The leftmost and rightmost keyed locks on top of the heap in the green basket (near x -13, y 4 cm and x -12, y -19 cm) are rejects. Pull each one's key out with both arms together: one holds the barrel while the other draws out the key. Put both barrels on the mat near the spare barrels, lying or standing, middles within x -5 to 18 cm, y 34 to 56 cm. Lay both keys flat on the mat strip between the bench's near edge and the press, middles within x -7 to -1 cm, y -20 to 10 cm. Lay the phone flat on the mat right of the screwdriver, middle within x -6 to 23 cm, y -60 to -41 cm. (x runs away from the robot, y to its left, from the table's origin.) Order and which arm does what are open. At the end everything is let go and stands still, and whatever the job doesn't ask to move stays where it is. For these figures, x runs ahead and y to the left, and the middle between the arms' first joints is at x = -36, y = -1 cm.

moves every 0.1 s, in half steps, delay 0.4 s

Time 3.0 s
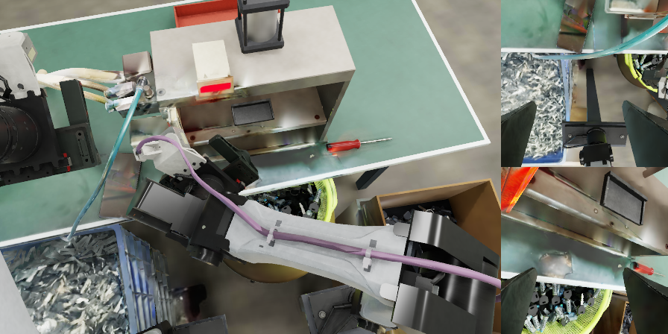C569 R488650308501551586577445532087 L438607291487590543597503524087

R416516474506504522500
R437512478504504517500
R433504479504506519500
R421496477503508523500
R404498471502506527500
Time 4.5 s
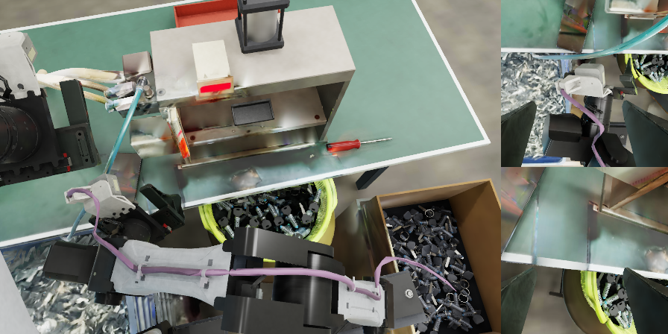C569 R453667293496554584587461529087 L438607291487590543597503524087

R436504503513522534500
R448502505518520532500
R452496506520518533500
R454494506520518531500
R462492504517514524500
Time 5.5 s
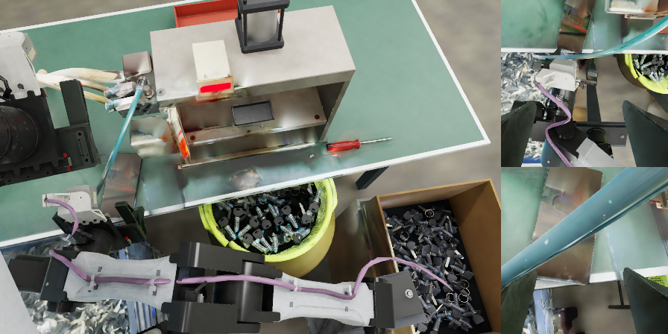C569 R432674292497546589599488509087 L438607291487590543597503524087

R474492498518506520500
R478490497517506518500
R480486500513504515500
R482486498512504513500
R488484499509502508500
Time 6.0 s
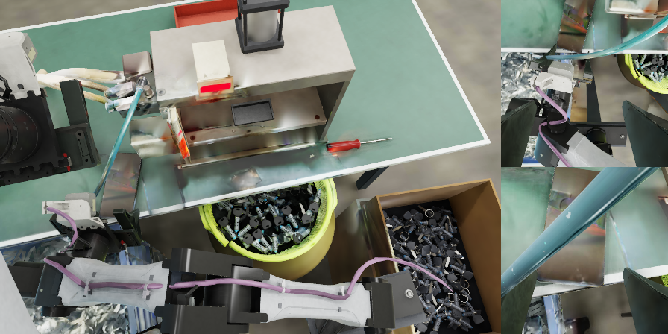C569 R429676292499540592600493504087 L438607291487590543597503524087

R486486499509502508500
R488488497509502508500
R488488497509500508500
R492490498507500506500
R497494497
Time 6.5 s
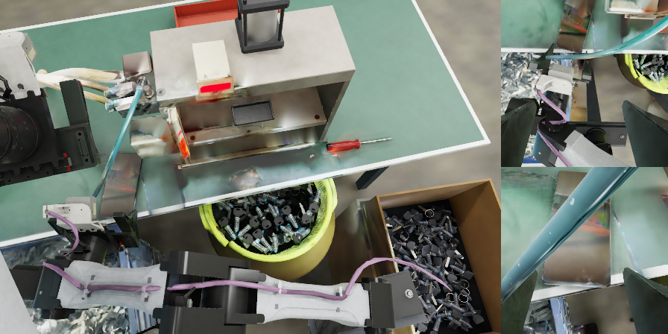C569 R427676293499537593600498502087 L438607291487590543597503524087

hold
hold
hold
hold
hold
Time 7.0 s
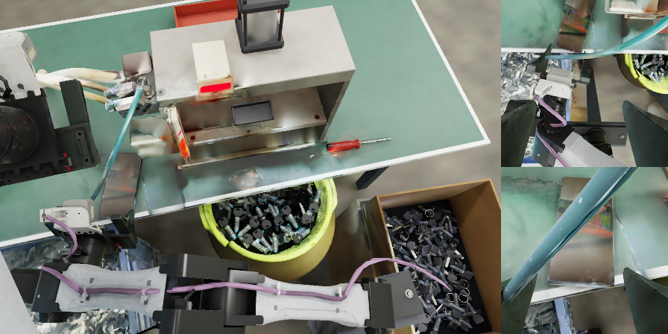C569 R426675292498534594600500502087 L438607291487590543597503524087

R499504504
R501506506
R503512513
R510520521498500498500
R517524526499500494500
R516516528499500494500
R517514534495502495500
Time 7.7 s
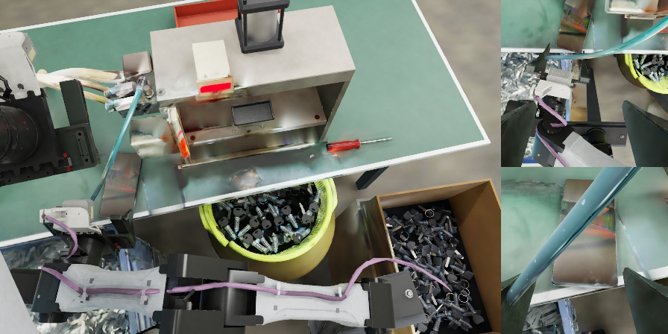C569 R425674292497533594600503502087 L438607291487590543597503524087

R518518539493502494500
R521518537491504496500
R522520540489504496500
R524522542489504496500
R523524546489504496500
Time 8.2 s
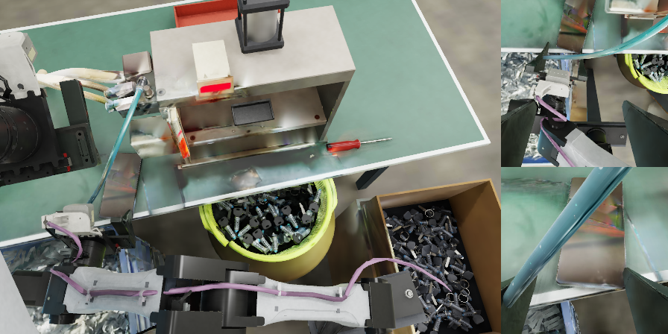C569 R424677293495529596600503504087 L438607291487590543597503524087

R524526548487504495500
R527528547487504493500
R527530545485504493500
R528530541485504493500
R528530539485504493500
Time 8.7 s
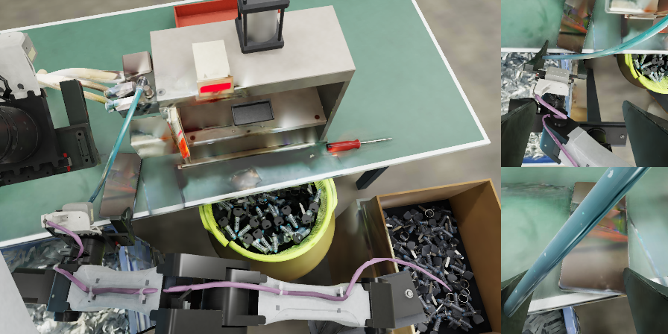C569 R423677294494527596600504505087 L438607291487590543597503524087

R527530536485504493495
R527530536485504495495
R527530536487504495500
R524530532487504495500
R522530529487504493500
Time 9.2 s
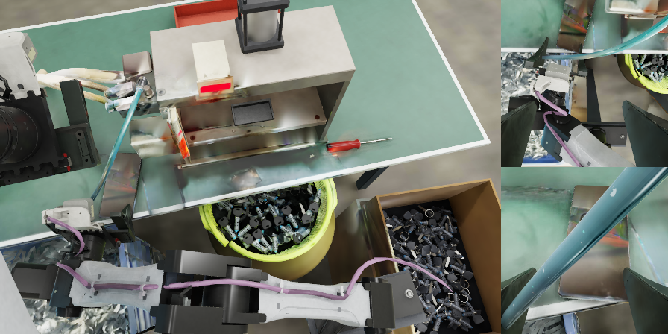C569 R423677296494527596600504505086 L438607291487590542597503524087

R521530525489504494500
R519528525489502496489
R518528522489502496489
R516528520489502494494
R511526515490502498500
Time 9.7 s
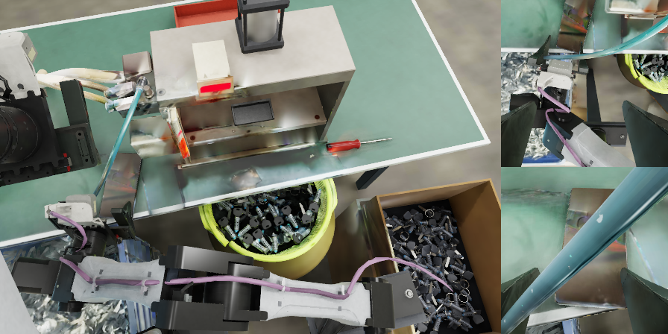C569 R424677297495528596600505504082 L438607291487590542597503524087

R510526510492502498500
R508524510492502498500
R508524510492502498460
R508524510492502498460
R504524509492502500460
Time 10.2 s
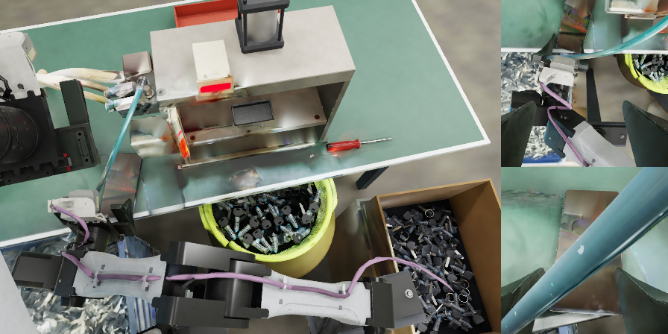C569 R425677299496529596600503503071 L438607291487590542597503524087

R500524498494498499467
R497522493496498499475
R494522489494496499494
R495522487495496497500
R495522487494496499500
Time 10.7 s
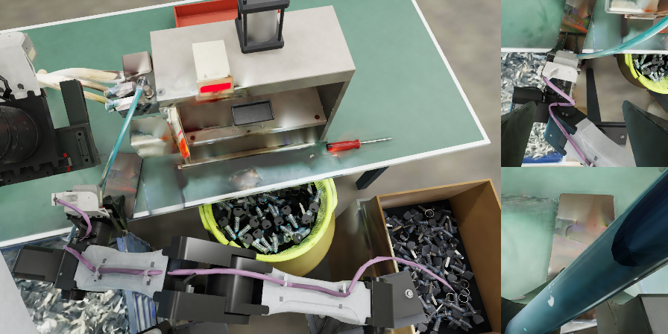C569 R427677301499530595600502501016 L438607291487590542597503524087

R495522487494496499500
R495522487495496497500
R495522487495496497500
R495520487494496499500
R495522487494496499500
R495522487495496497500
R495522487494496499500
R495522487494496499500
R495522487495496497500
R495522487495496497500
R495520487494496499500
R495520487494496499500
R495522487495496497500
R495522487495496497500
R495522487494496499500
R495522487494496499500
R495522487495496497500
R495522487495496497500
R495518487494496499500
R495514487494496499500
R495506487496496501500
R495496487496496501500
R495490487495496503500
R495484487495496503500
R495484487495496503540
R495484487497496503540
R497484487500496500540
R500500500500500500540
R500500500500500500540
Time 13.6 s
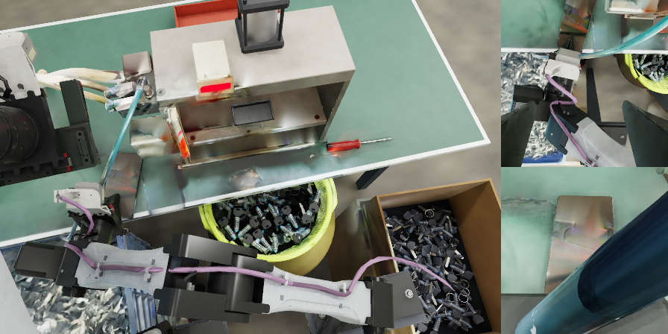C569 R427677302498532595600505500006 L438608291487590542597503524087

R504502499501500496525
R509504498502500492509
R511506496502500490500
R513506497503498488500
R513508497503498488500
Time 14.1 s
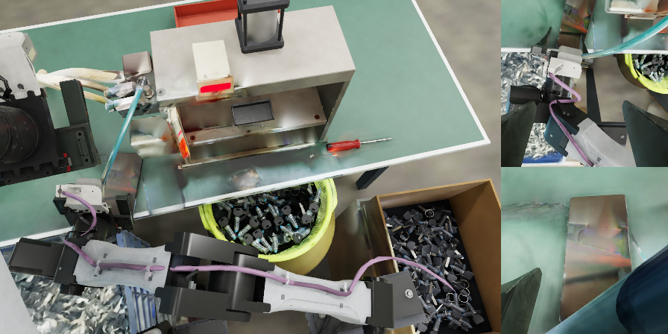C569 R423676302495534594599515500080 L438608291487590542597503524087

R513508497503498488500
R515508497501500486500
R515508497501500486500
R511506496503498488500
R507506495502498492500
R509506498502500492500
R509506496502500492500
R507506497504500493500
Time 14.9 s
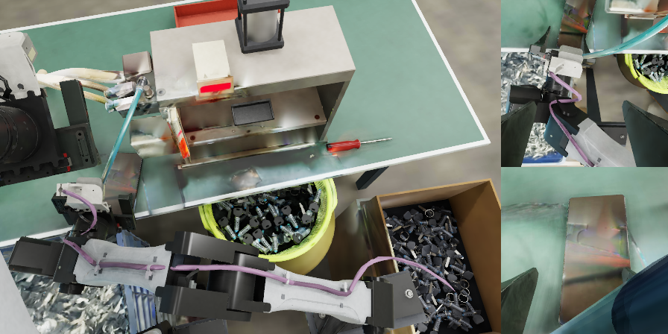C569 R424676302496534594599515499085 L438608291487590542597503524087

R507502497504498491500
R507500497504498491500
R511496496505498487500
R513492495506496483500
R516492493506496483500
R518490492506496481500
R516490491505496485500
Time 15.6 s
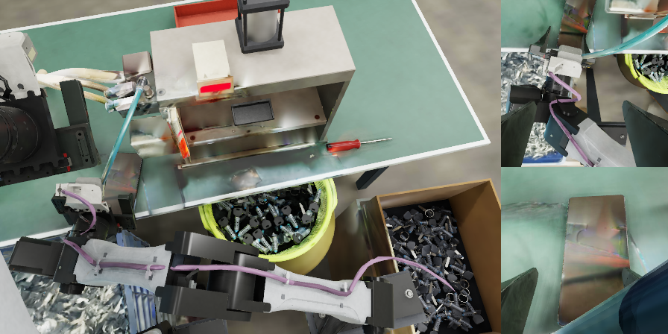C569 R424676302496534594599513500085 L438608291487590542597503524087

R513488488507496487500
R506484489506496493500
R491470484506496499500
R491470484506496499500
R489470483506496499500
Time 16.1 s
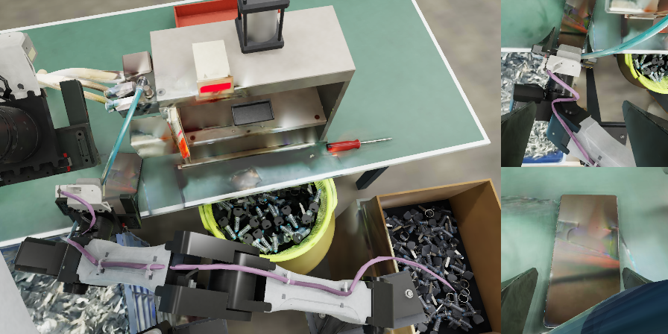C569 R427678303498534594600504501086 L438608291487590542597503524087

R490470481506496499500
R489470483506496499500
R489470483506496501500
R489470485505496503500
R492472490
R494474491
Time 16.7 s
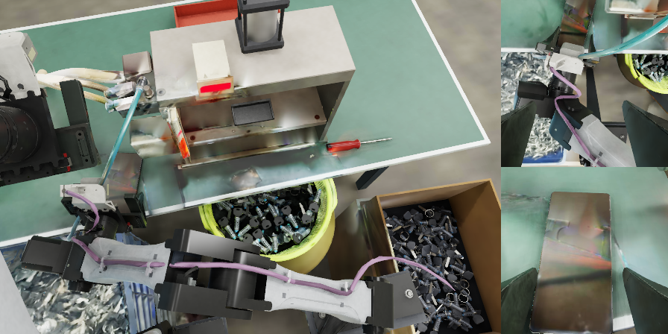C569 R429679303499534594600502501086 L438608291487590542597503524087

R493476492
R491476494503500507500
R492478498503502507500
R493482503503502507500
R493482505502502509500
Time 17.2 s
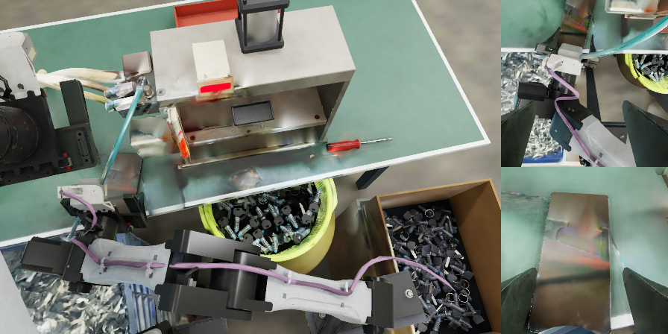C569 R429679303498533594600499502087 L438608291487590542597503524087

R493484505502502509500
R493486505501502506500
R495494503
R496500501
R500506502
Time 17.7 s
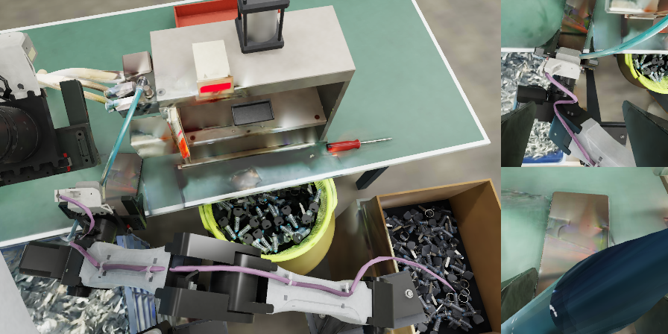C569 R429677302498532595600498503087 L438608291487590542597503524087

R502506502
R502508500
R502508500
R502508502
R502508502
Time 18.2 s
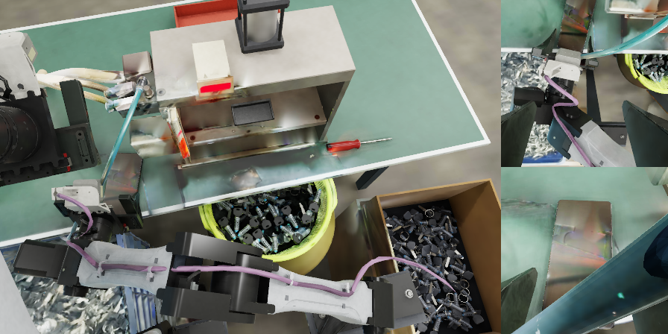C569 R428675302497532595600502502087 L438608291487590542597503524087

R500508500
R500508498
R500510500
R502512500
R500516500498500500500
R500518500
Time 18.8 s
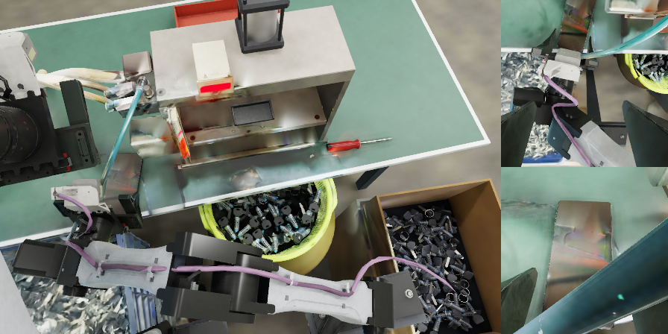C569 R428674302497532595600502502087 L438608291487590542597503524087

R500522500498500502500
R498526500
R498530500
R500534498496500501500
R500538498
R503542497
R503546497497500495500
R503546497497500493500
R502544498497498493500
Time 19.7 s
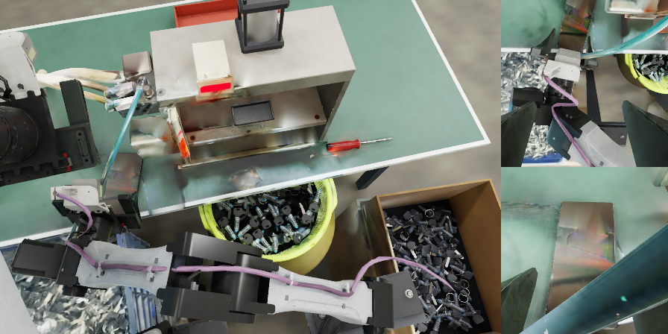C569 R427674302497532595600504502087 L438608291487590542597503524087

R504540499497498495500
R502532498
R507534497498498491500
R509534498498498491500
R509534498498500491500
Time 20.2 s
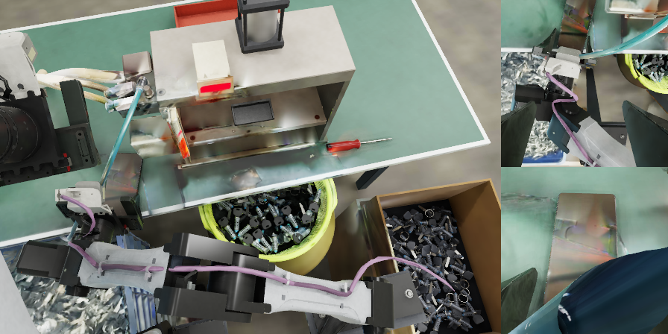C569 R427678302497532595600504502087 L438608291487590542597503524087

R509534498497500493500
R507532497497500493500
R505524497
R503524497
R503522497
R503522497
R503522497
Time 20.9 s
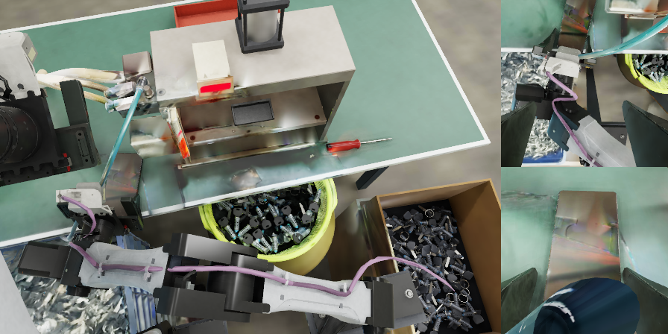C569 R427679302497532595600503502087 L438608291487590542597503524087

R503520497
R503520497494498499500
R503518497
R505518497
R505518497
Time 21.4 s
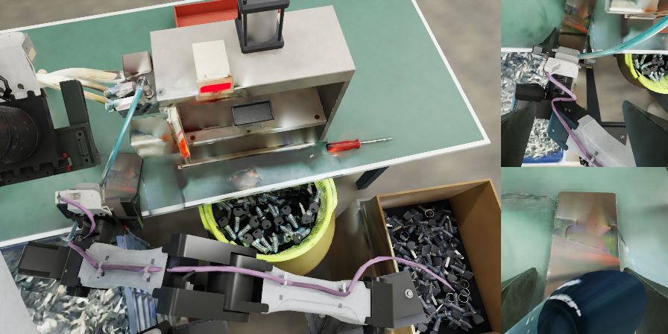C569 R427679302498531595600503501087 L438608291487590542597503524087

R505518497
R505518497
R505518497
R505518497
R505518497
R505518497
R505518497497498497489
R505518497497498497489
R503518497494498499493
R501516496494498499500
R501516496494498499500
R501516496494498499500
R501516494494498499488
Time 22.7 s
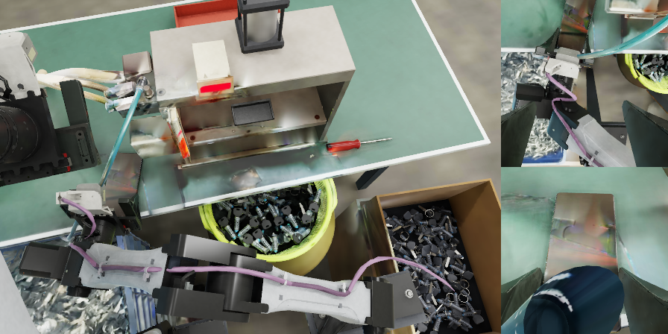C569 R427679302498530595600502501077 L438608291487590542597503524087

R501518496494498499488
R499516496492496498491
R499516496492496498492
R501518496492496498492
R501518496492496498490
R501516496492496498490
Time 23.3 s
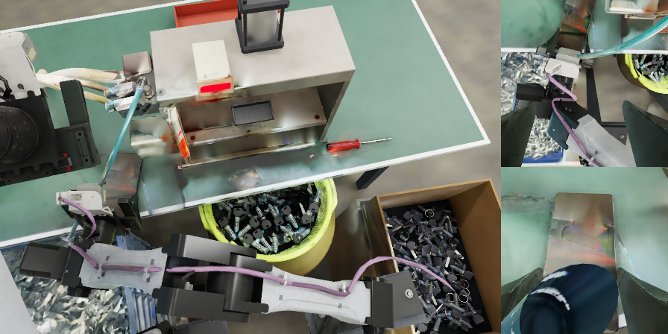C569 R427679303499529596600502501074 L438608291487590542597503524087

R501518496492496498490
R501518494492496498490
R501518496490496498490
R501518496490496498490
R499518496490496498490
R499518496490496498490
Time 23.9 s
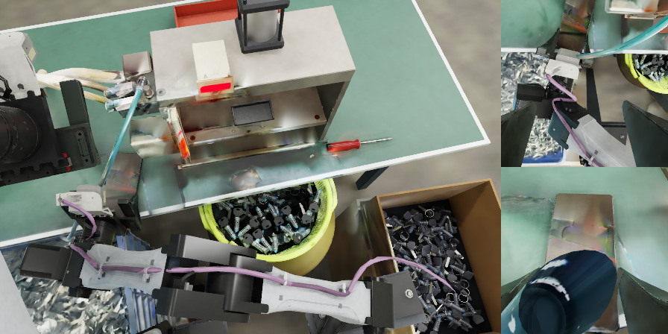C569 R427679302499528596600502501074 L438608291487590542597503524087

R499516496490496498490
R499516496490496498490
R499516496490496498490
R499518496490496498490
R499516496490496498490
R499516496490496498490
R499518496490496498490
R499518496490496498490
R499516496490496498490
R499518496490496498490
R499518496490496498490
R499516496490496498490
R499516496490496498490
R499516496490496498490
R499514496490496498490
R499512496490496500490
R499504494490496500490
R500496492491496502490
R497484483491496506490
R498474473490496508490
R499464459490496510490
R503456449489498512490
R511444441486496509490
R515434440482494506490
R527418442474490505490
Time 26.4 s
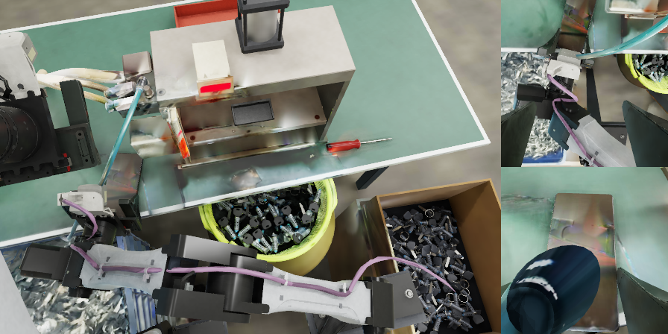C569 R428679302499530595600503500074 L438608291487590542597503524087

R538402449471488504490
R547392451469488503490
R550382458472488504490
R526382473488490510490
R532386486494492511490
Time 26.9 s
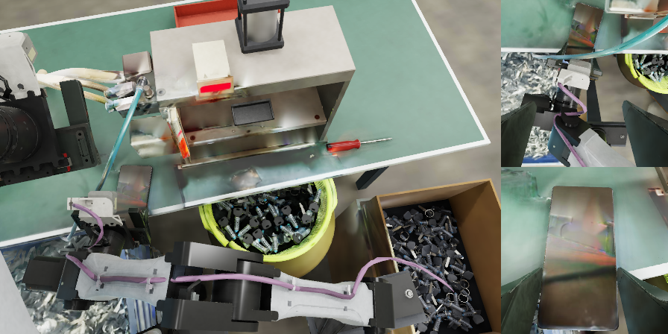C569 R435679294500543590600499500074 L438608291487590542597503524087

R546390496498494510490
R536392504504494511490
R538392512506496511490
R551392521508496510490
R564384526508494510490
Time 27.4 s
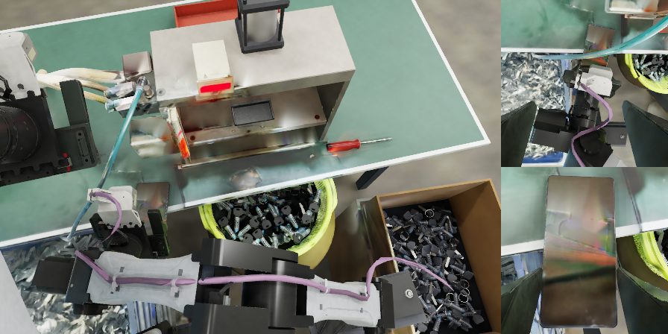C569 R448677284501564576600494504074 L438608291487590542597503524087

R569378533510492512490
R545380536515492516490
R542378534515488516490
R548380533515484516490
R560380533514482513490
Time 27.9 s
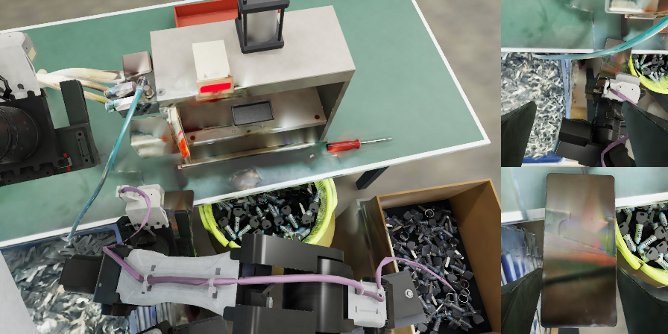C569 R462674281503573568599489507074 L438608291487590542597503524087

R562376536514478513490
R563380538514474513490
R568384537514472511490
R548400535517478508490
R547404537519476508490
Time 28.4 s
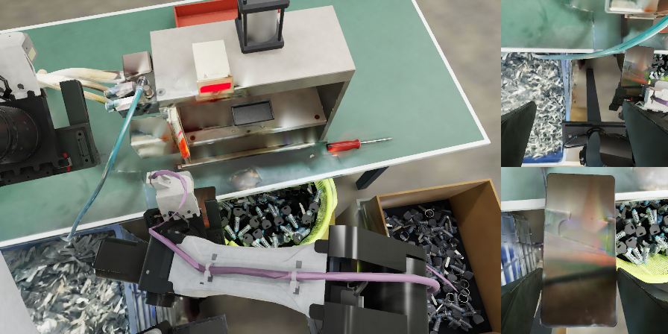C569 R476666281498578563599492514074 L438608291487590542597503524087

R559408539517476508490
R576402545516474510490
R552406542520478510490
R555416540521480509490
R566426543519480506490
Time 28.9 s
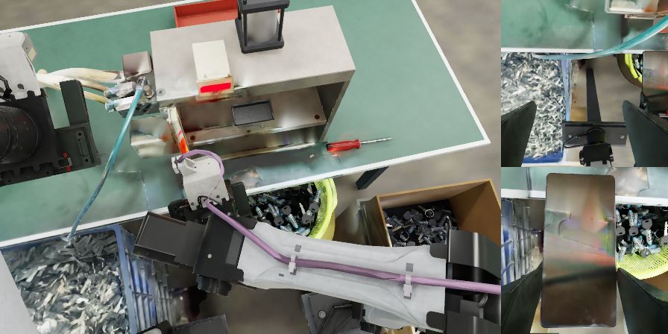C569 R487657282489582557596495527074 L438608291487590542597503524087

R584424549519482508490
R561424542523484509490
R563434538523486507490 L502502500
R574448536522490505490 L502502500500502500500
R591450542523494505490 L502504500
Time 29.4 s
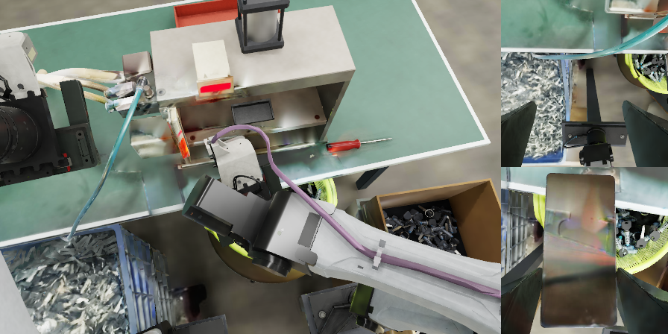C569 R500651287481583552593499536074 L438608291487590542597503524087

R568446535525494505490 L502504500
R567454531524496503490 L508510502500510502488
R575464532522500501490 L513514505499518504488
R592468536522506501490 L520516504499524506493
R569462529525502499490 L518506502501520504500
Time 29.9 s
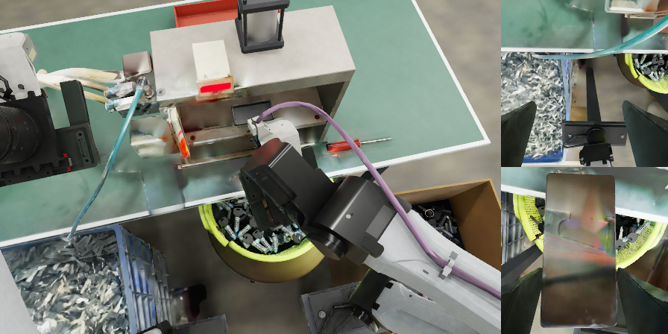C569 R513648292476583550592503539074 L438608291487590542597502524087

R568468527523502497490 L520508500501524504492
R574476526521504496490 L525512499501528504492
R589484531522510494490 L531518500499534506495
R568474527524506495490 L526512502501528504500
R565476530526504493490 L526512502501530504492
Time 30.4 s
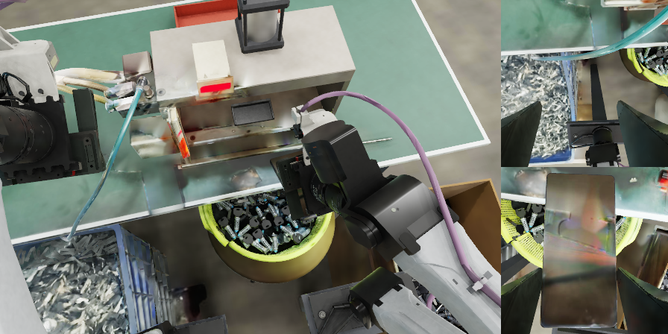C569 R527649296477583551594505534074 L439612291489591540599504516074

R572478538528506494490 L529514498500532502492
R586484539526512491490 L535516497498536502495
R587482543527510489490 L539520498497540503492
R586480549527508487490 L542524497497546503492
R568476543525504487490 L533518497499538504495
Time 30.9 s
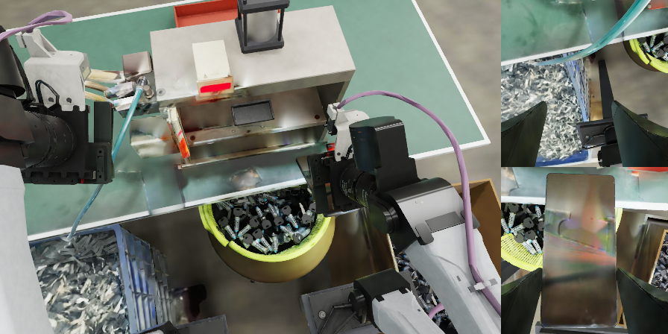C569 R540654299482584550597507523074 L443616291493592538600508500063

R564474546525502487490 L536520495499542504492
R568470555527504487490 L540524494497546503492
R576472567529506488490 L545528491495550503488
R575474571527504487490 L544528493495550503492
R557468557525500487490 L533520497500540502495
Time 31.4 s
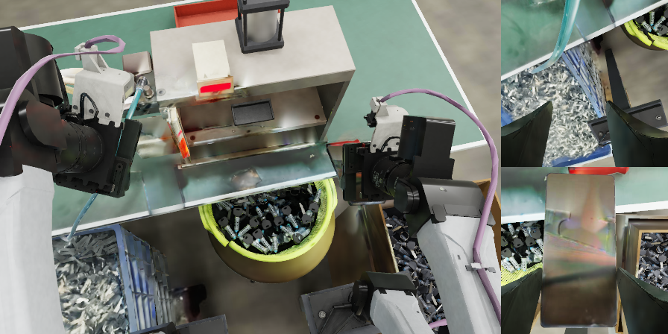C569 R554658305487582555599509512074 L449621290499594534597509477052

R557466559525500487490 L531518497500538500492
R564458573530502486490 L531518497500536500492
R573458581532504486490 L534520495498538500495
R574454585532502484490 L534522495498538500492
R576442596536502483490 L534522495498538500492
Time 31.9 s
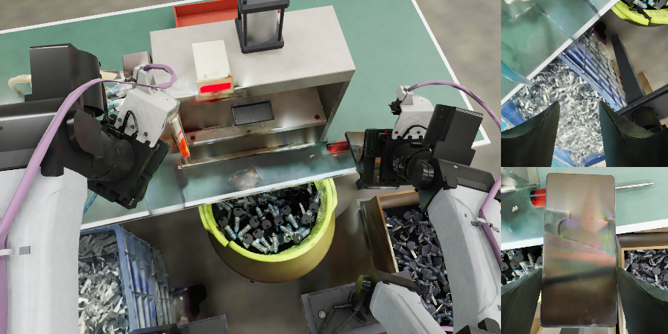C569 R564663315487579560599512506074 L455628288505596527587509451038

R580434603539502482490 L534524495498538500495
R564428583535500481490 L527516498500528500500
R566430582535500481490 L525516497500528500493
R573430589539500480490 L528518496500530500493
R585434602541502480490 L530524494498534500500
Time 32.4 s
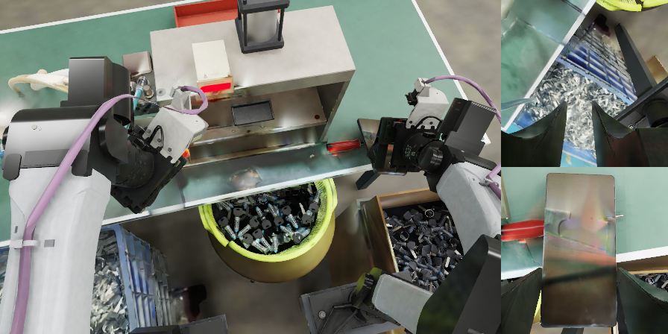C569 R574669326487575565599515502074 L459633287509597521574508433025

R569430580533502480490 L526518495500528498500
R569432578533502480490 L526518495498528498500
R575432588537502479490 L528522496498530500500
R589434599541504478490 L532526495496534499500
R573432579533504480490 L526522495498526500500
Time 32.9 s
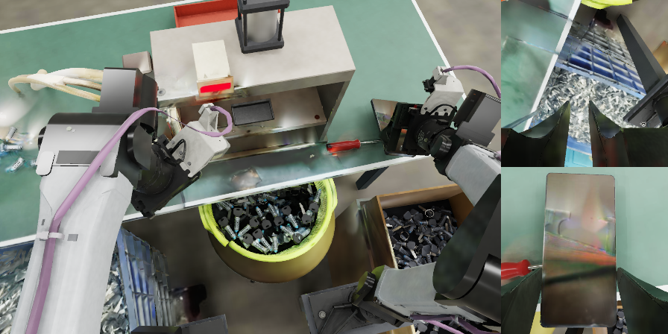C569 R583671338487568573599517502074 L463638286510598516561507421018

R570436576533504480490 L526524495496528499500
R576438586537504481490 L528528496496530499500
R588444595539504480490 L530534494494534499500
R572440573530506482490 L523526497494526499500
R569444570530504482490 L526532495494530501500
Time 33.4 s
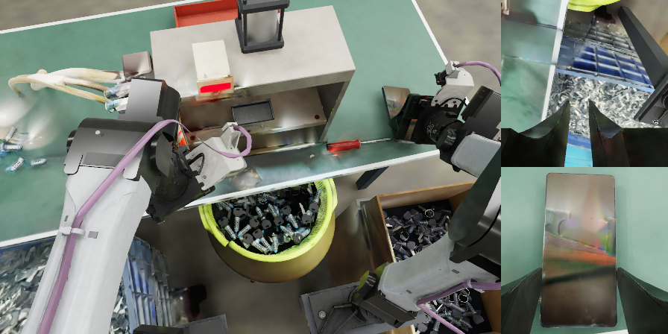C569 R591675348488560579599517503074 L467642285511599512547505412018

R575456578533506478490 L529538496494534501500
R576466576531508480490 L530540492492534500500
R569478562525510481490 L532546493489540502500
R562490554520512482490 L536552493489546504500
R555492540516512483490 L540560494489550504500
